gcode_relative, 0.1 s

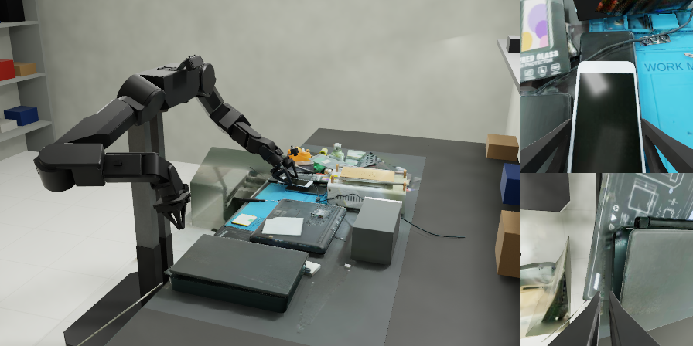R 213 -362 117, 28 2 -96, 96 6 29, 8. L 366 325 40, 68 -3 -73, -6 -100 -1, 68. Camera 939 -1669 826, -32 88 -34, 94 34 0

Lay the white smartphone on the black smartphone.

T1 G91 G1 X0.0 Y0.0 Z0.0 A0.0 B0.0 C0.0 S8.6
T2 G91 G1 X0.0 Y0.0 Z0.0 A0.0 B0.0 C0.0 S27.0
